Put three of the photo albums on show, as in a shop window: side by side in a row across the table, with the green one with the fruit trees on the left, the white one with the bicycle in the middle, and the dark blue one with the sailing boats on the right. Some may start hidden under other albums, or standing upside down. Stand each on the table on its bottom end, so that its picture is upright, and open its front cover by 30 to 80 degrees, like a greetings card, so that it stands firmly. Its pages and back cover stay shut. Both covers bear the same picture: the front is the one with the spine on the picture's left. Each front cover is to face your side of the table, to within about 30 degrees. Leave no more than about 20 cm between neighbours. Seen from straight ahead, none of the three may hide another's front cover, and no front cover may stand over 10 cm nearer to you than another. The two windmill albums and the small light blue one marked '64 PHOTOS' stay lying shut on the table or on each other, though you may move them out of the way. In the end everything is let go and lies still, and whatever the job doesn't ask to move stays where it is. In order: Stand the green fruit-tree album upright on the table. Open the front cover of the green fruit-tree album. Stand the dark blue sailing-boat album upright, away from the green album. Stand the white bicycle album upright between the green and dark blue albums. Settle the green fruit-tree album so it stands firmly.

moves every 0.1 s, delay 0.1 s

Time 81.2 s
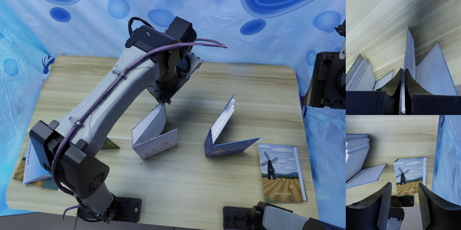C568 R576606301505588547600499491042 L493639311499598520571514431003

L521465472532495521497
L515467476536493521497
L512469477537492520497
L504473482533493516497
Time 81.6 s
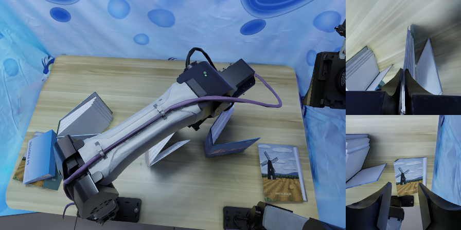C568 R576606301505588547600499491042 L504636301484589543565543437003

L496476485528494514498
L486472492522495507498
L479470496517497503498
L474470496513499500498
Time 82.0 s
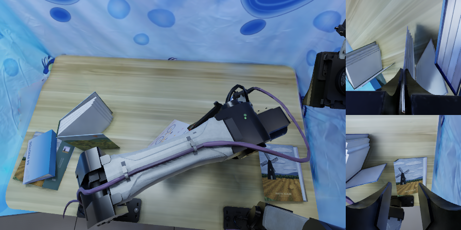C568 R576606301505588547600499491042 L506636295474577558563559449002

L474466495511501498498
L476462494511502494498
L480462494511503492498
L480466495510503492498
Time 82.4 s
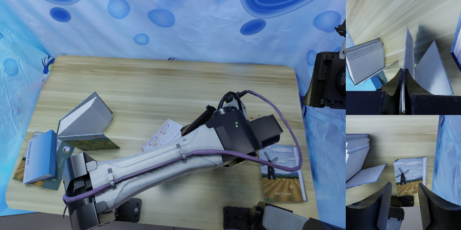C568 R576606301505588547600499491042 L501633293477575562565559452002

L482468497510504492498
L481470506505503491498
L480471515500503489498
L477475529490503487498
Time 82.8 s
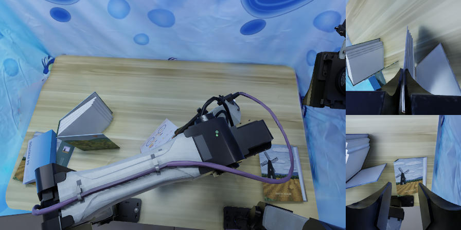C568 R576606301505588547600499491042 L499630293483576563568555452002

L474481539482503486498
L476489543477506485498
L485492542475509482498
L494503540475511481498
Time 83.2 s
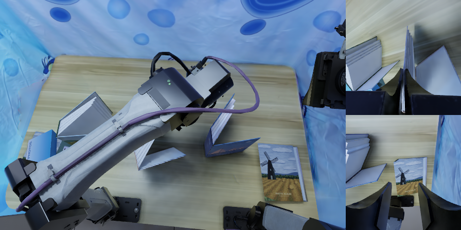C568 R576606301505588547600499491042 L486631310490592539579531447002

L497513537474512481498
L501514525480512483498
L504510516486511485498
L507503508494509489498
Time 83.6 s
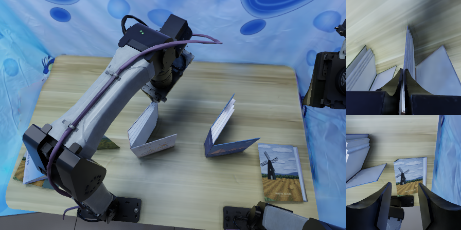C568 R576606301505588547600499491042 L482639318502599517580509440002

L510501505499508493498
L508499505502505495498
L508500504502504496498
L507500504502504496498
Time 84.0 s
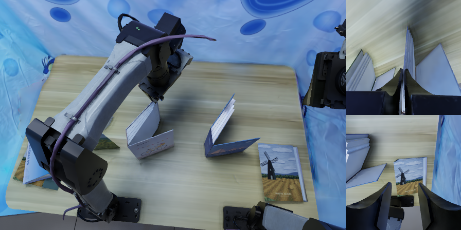C568 R576606301505588547600499491042 L482640318504599514578505437003

L507500504502504496498
L507500505502503496498
L507500505502504496498
L507500504502504496498
L507500504502504496498
L507500504502504496498
L507500505502504496498
L506500502502503497498
L505499499503502498498
L505497495505501501498
L506496490507500503498
L508495492508501505498
L507494498508501506498
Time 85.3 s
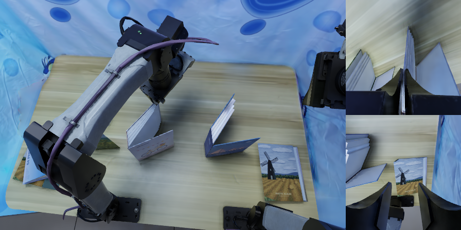C568 R576606301505588547600499491042 L485640315503599515576508435003

L502494512507501505497
L497494522507501503497
L496494530506502502497
L497494536507504501497
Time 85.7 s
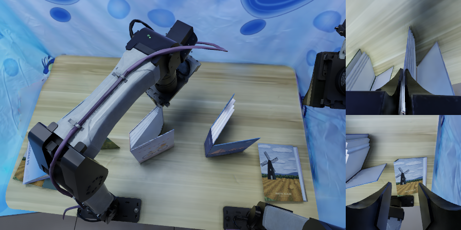C568 R576606301505588547600499491042 L486640316501599514575508434003

L496494540507505500497
L496494541507506498497
L494495538506505495497
L493496534504504493497
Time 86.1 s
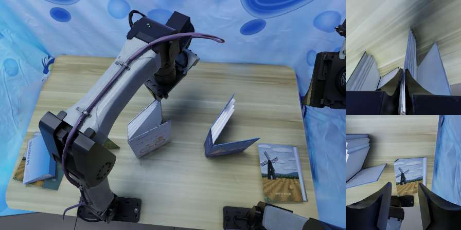C568 R576606301505588547600499491042 L484640321502599512573506432003

L494497530505504492497
L496498527505504493497
L499498524507504496497
L502498523508504497497
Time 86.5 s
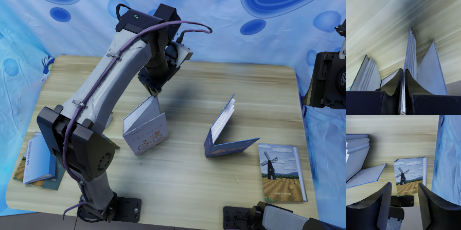C568 R576606301505588547600499491042 L481640323508599508574499432003

L503498522508503498497
L503497522508503498497
L503498522508502498497
L503497522508502498497
